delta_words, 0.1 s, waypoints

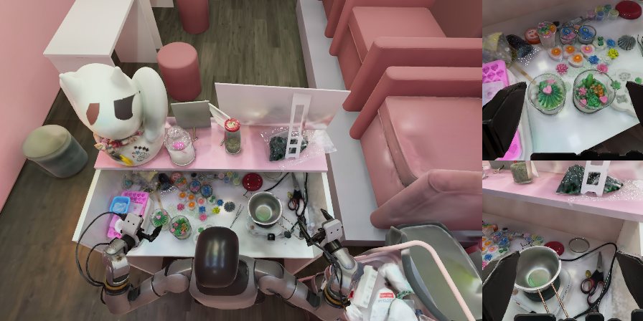R 230 804 264, -37 27 89, 93 1 38, 82. L -319 899 273, 33 57 75, 92 0 -40, 82. Camera 1135, 0 86 51, 100 -1 0

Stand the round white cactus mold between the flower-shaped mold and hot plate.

L left 38 down 9 near 8 ccw 6
